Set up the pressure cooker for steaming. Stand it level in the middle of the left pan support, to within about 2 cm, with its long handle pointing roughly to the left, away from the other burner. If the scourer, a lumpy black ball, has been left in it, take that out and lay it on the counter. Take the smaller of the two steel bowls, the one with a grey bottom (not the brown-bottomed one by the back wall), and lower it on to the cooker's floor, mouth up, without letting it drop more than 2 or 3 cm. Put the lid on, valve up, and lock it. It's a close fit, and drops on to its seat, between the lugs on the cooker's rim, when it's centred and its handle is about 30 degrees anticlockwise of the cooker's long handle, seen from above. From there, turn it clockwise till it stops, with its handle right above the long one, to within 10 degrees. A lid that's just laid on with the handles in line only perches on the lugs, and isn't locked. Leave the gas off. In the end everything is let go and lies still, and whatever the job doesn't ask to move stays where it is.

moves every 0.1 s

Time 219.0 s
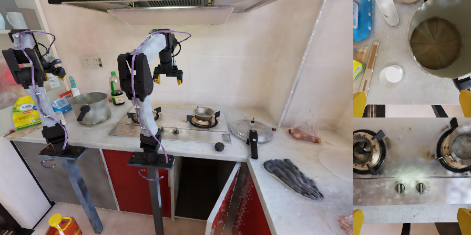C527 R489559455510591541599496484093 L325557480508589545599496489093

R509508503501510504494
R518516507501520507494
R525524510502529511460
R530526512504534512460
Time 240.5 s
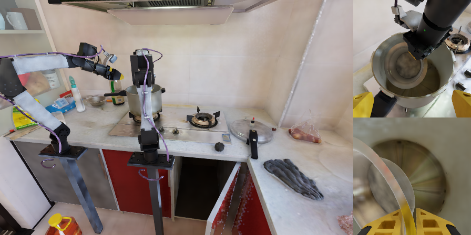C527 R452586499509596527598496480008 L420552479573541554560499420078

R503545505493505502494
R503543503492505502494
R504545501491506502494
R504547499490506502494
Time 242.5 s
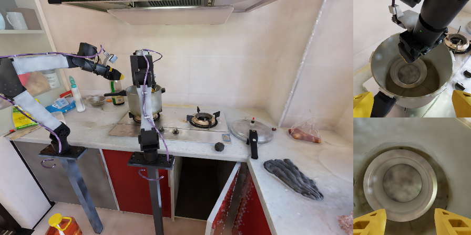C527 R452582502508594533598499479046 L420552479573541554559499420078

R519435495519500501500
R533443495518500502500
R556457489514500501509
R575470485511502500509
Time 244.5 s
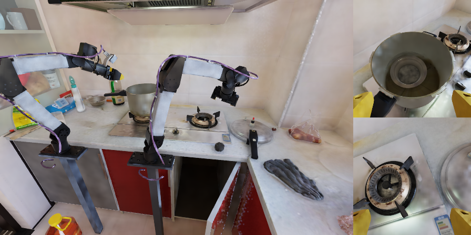C527 R566586453520572567589516457079 L420552479573541554559499420078

R560532460515494490500
R559531459515494488500
R559528458516493484500
R558527456517493482500
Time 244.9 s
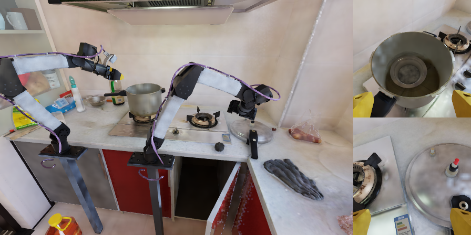C527 R585596437526562574590511458079 L420552479573541554559499420078

R555530455517493480500
R551534453516493480500
R532525470512493486500
R515513487509494491500
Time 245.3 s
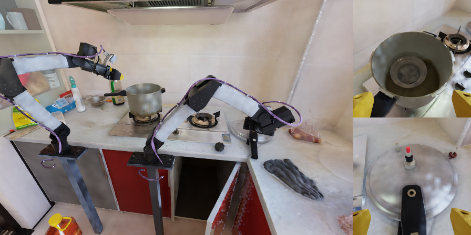C527 R601606422535549580592501460079 L420552479573541554559499420078

R501502501507494495500
R498499507506494497500
R497502506505496499500
R497504505505496500500
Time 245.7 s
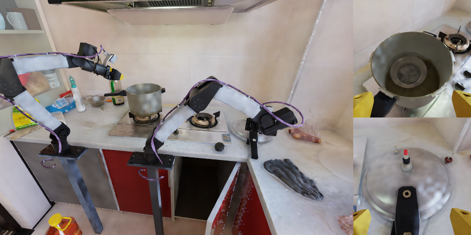C527 R603605421535546581592497462079 L420552479573541554559499420078

R496506505505497501500
R495507505505497502500
R495507505505497502500
R495508505505497503500
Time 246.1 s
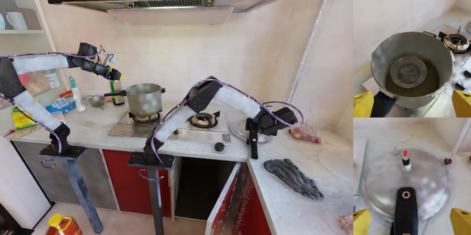C527 R603604421535545582593496462079 L420552479573541554559499420078

R495508505504497503500
R495508504504497503500
R495508504504497503500
R495508505504497503500
R495509504504498503500
R495509504504498503500
R495509504504498503500
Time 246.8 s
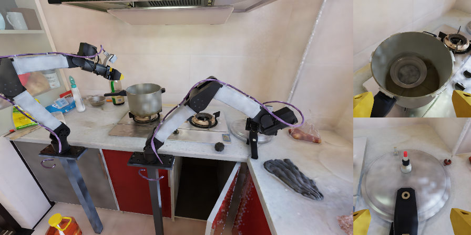C527 R603604421536545582593495463079 L420552479573541554559499420078

R494509504504498504500
R494509504504498504500
R494509504504498504500
R494510504504498504500
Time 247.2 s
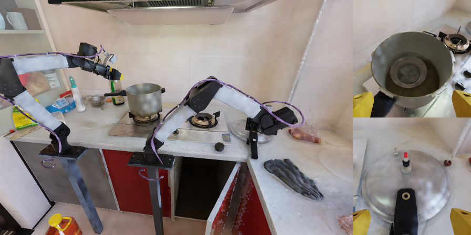C527 R603604422535545582593495463079 L420552479573541554559499420078

R494510504504498504500
R494510504504498504500
R494511503503498504500
R494511503503498504500
R494511503503498504500
R495527514506498506495
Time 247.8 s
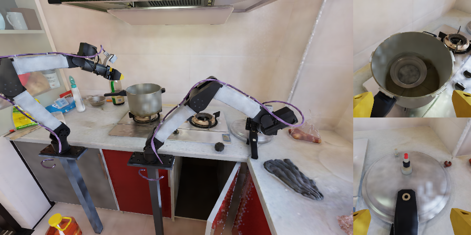C527 R603604422535544583593494463078 L420552479573541554559499420078

R495542524509498507495
R493558529510497509492
R491570530510497511494
R492563521508498510490
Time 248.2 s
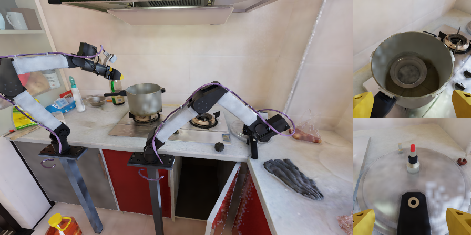C527 R602617430531540586594500466068 L420552479573541554559499420078

R492552512507499508492
R492543505505500507488
R490543502504500508492
R487540501502500510500
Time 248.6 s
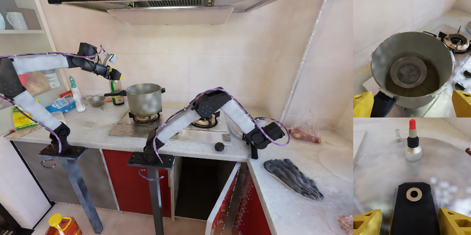C527 R603625432532538587594501466055 L420552479573541554559499420078

R484540501502500512500
R484535501501501512500
R484535501501501512500
R484535501501501513460
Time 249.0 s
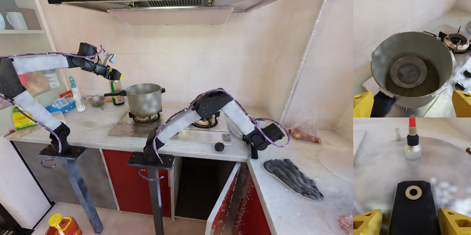C527 R603626432532537587594500465049 L420552479573541554559499420078

R484535501501501513460
R482535501501500514460
R482535501501500514460
R482535501501500514460
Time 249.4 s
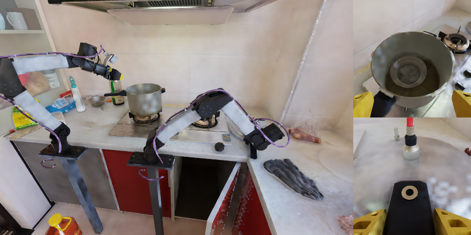C527 R603626432532537587594499465044 L420552479573542554559499420078

R485495504506496508490
R488454508511493502490
R489428508514491497490
R491402509516488492490
R491391508516489491490
R493383507516489489490
R487379515514490487490
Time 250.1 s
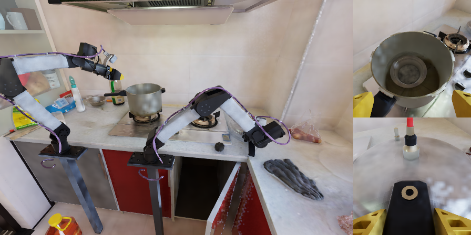C527 R601622432529539588593510465044 L420552479573542554559499420078

R480375525513490485490
R471363538512490478490
R462357549511489473490
R454361555511489473490
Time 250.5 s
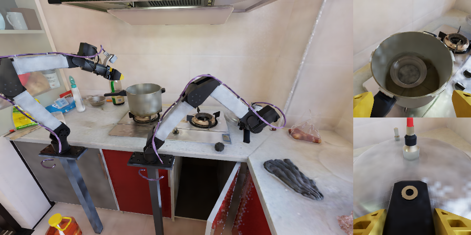C527 R593605441527539588593511466044 L420552479573542554559499420078

R451367554511489473490
R449374547511492475490
R449380542511495476490
R448383538511497476490
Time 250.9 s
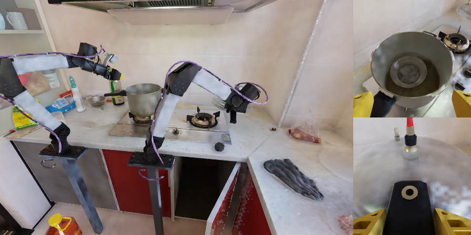C527 R576588456523539589595509471044 L420552479573542554559499420078

R446383538512498476490
R443386537513499477490
R439389535513500479490
R437392532514501480490
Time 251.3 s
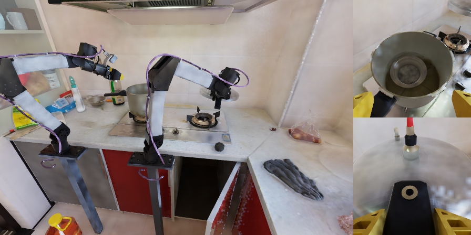C527 R557576469523541588596507472044 L420552479573542554559499420078

R437394530516503480490
R437396527518503480490
R437396526519504480490
R437394524522503480490
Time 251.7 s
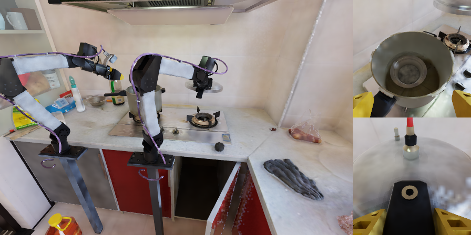C527 R534567480522544587596506473044 L420552479573542554559499420078

R437390523525503480490
R439394518527501481490
R441398515529500482490
R468411507531503481490
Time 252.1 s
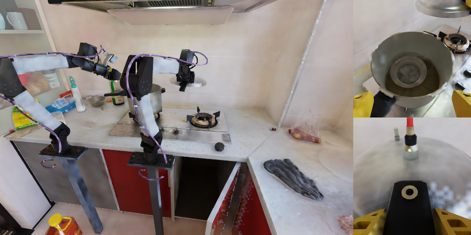C527 R511562488516545588598504480044 L420552479573542554559499420078

R495421501532506480490
R512419497533508481490
R520408498535509480490
R518394501537507479490
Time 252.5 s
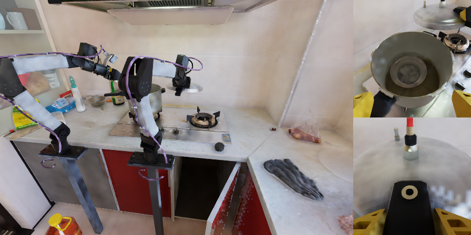C527 R508570487518550585597504478044 L420552479573542554559499420078

R514387504539504479490
R511388504538503479490
R510390503538503480490
R510390503537503480490
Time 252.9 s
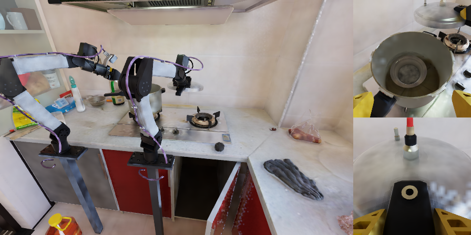C527 R509570487519549585597503477044 L420552479573542554559499420078

R510391503537503480490
R507378498539503479490 L475497493504500495500
R504365493542502479490 L450494486508500490500
R496352489545504479490 L429491479512500485500
R488340484547506479490 L429483474517504483500
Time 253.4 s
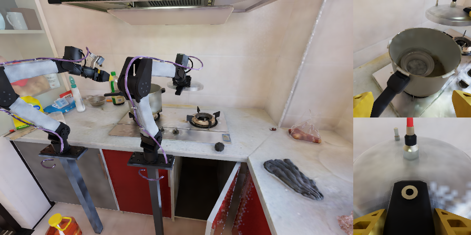C527 R509567486520547586597503476044 L401552476572533561566495425078

R473351482546511483490 L436481473520508482500
R461367481543516487490 L440485472519511484500
R449380481541516493490 L468491476515513489500
R449394479539517498490 L495492480511515495500
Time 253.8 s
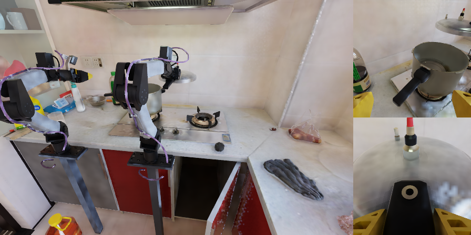C527 R491555485525538589596500473044 L379548472573512568568494427078

R456410479536519503490 L514494484508516498500
R464420478534523507490 L510498490505510500500
R467427482532524510490 L506501494504506500500
R468430486531525512490 L504503497503504500500
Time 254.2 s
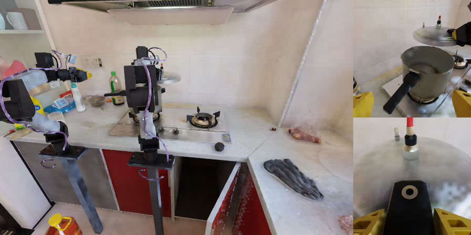C527 R467557482527540587596499471044 L381546469579508561561497421078

R469435490530525513490 L503503498502503501500
R469441494528526514490 L502505499
R467442496527524513490 L502506499
R466439498527521513490 L501506499
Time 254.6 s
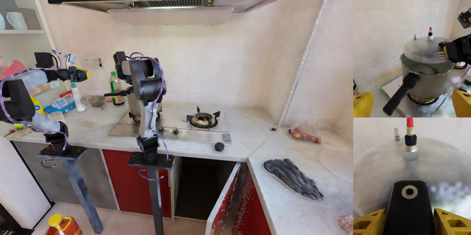C527 R445564480531544584595495468044 L381545469580507560560497420078

R486439500532521515490 L501506499
R506442502535521518490 L501506499
R522444502535521517490 L501506499
R529447503534522515490 L501506500
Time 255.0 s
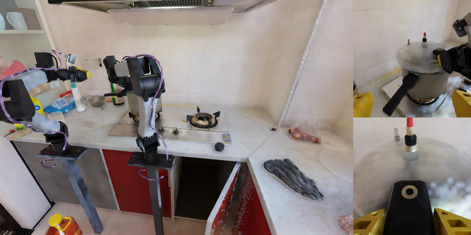C527 R437567480530542585594498467044 L381545469580507560560498420078

R527449502531520513490 L501506500
R525449502530518512490 L501506500
R522452501527516511490 L500506500
R520455501523514509490 L500506500
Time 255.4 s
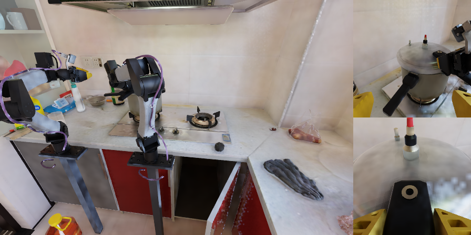C527 R438570480533539586593499464044 L381545469580507559560499420078

R518461500519512508490 L500506500
R516467500516510507490 L501506501
R516467500516510507531 L500506501
R516467500516510507531 L500505501
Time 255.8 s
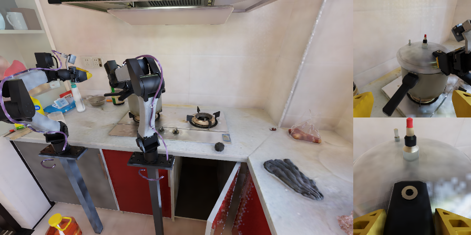C527 R438569481534537587593501464060 L382546469580507559559499420078

R516467500516510507528 L500505501
R516474497512509505500 L500505501
R515482497508508503500 L500505501
R513489497505507502500 L500505501
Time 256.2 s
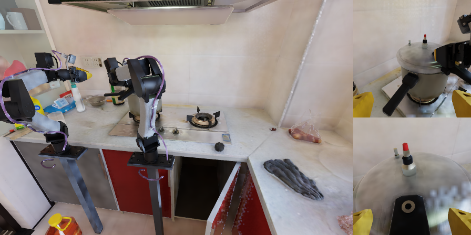C527 R439564481535531588592508461074 L382546469580507559559499420078

R512491498504506502500 L500504501
R511488490497504497500 L500503501
R510484482489502493500
R510472483487495494500
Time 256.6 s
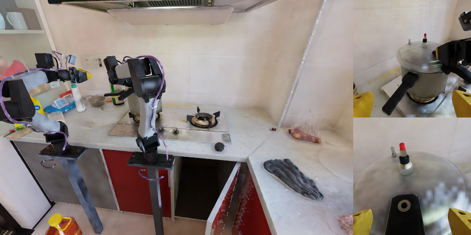C527 R440561480536534587592504460074 L381546469580508559559498420078

R509465487488488497500
R512483486485475499500
R515498486482464498500
R519503484485459498500
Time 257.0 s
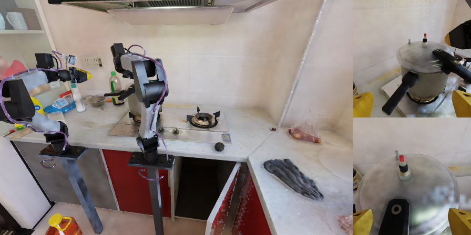C527 R447553477519544588597503477074 L381547469580508559559498420078

R515506483488455497500
R516511482493454496500 L523500501497494502500
R519511482497454496500 L546500502494487505500
R523509479504456497500 L561500504491480506500
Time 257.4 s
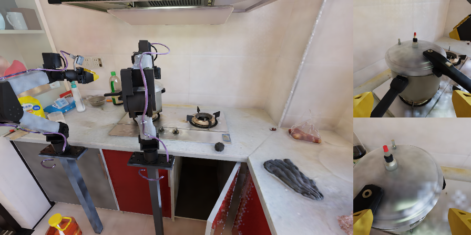C527 R463554474494550586600501506074 L396548466584512553554499416078

R523503477510458499500 L552499511489469507500
R521501475515460502500 L541496524489460507500
R519499475520462504500 L540491528490456508500
R516498474524465507500 L546494530489456508500
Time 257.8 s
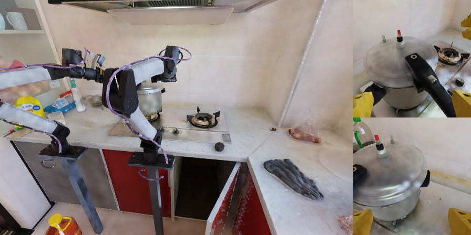C527 R480556468473541587596501530074 L419549464574526562565498424078

R517498474526468510500 L547494528489455508500
R504495480522475508500 L543490526492455507500
R492490487517481505500 L536489524493457506500
R483491491511485503500 L511484519498466502500
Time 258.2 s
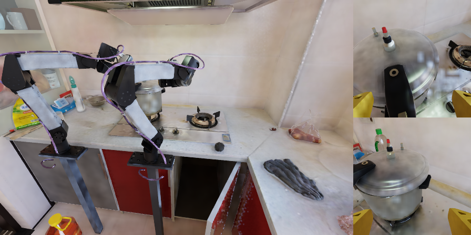C527 R486557464456525587589501545074 L443550469550542576583501444078

R486492494507490502500 L492487514500475500500
R490496496505493502500 L477492510501482500500
R493498496503495503500 L481489507502487498500
R494498497502495502500 L487486506502490497500
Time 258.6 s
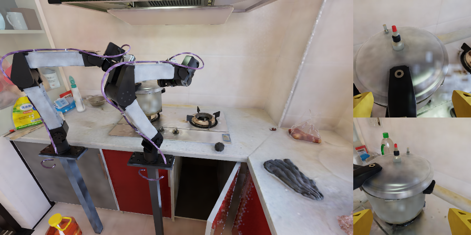C527 R485556463453521586587499548074 L442551471539544581589503455078

R494499497502496502500 L489485505503492497500
R494500497502496503500 L490486505503492497500
R494500497501496503500 L491485505503493497500
R494500497501496503500 L491485504503493497500
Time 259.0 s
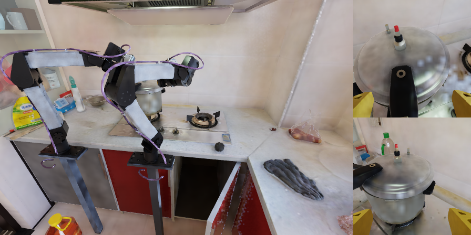C527 R485556463453521586587498549074 L442551471538544581590503456078

R495500497501497503500 L491485504502493497500
R494500497501497503500 L491486504502493497500
R494500497501497503500 L492486504502493497500
R494500497501496503500 L492485504503494497500
R494500497501496503500 L492485504503494497500
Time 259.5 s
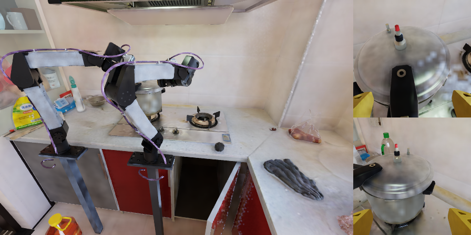C527 R485556463453521586587497549074 L442552471538544581590503456078

R494500497501497504500 L492485504503494497500
R494500497501497504500 L492485504503494497500
R494500497501497503500 L492485504503494497500
R494499496501496503500 L492485504503494497500
R494498496500496503500 L493486504502494497500
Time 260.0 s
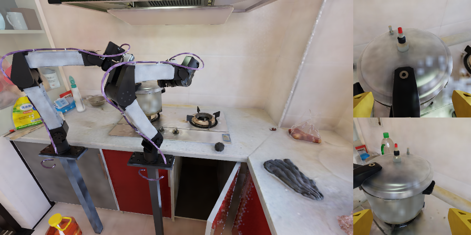C527 R485556463453521586587497549074 L441550472537543583591503458078

R494498496500496503500 L495489502502496498500
R494498497500497504500 L496495501501497499500
R495497497501497504500 L497500500
R495497497501497503500
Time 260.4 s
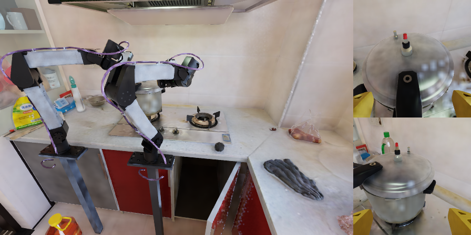C527 R485557463452521585587498549074 L440548472535541584592502461078

R495497498501497503500
R495497498501497503500
R495497497501497503500
R495497497501497503500
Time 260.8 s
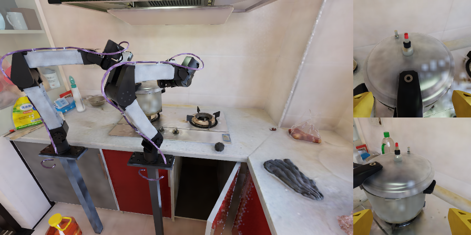C527 R485557463452521585587498549074 L440548472534541584592502462078

R495497498501497503500
R495497498501497503500
R495497497501497503500 L505507511504500495495
R495497498501497503500 L510514522508499491495
R495497498501497503500 L509530527508498492491
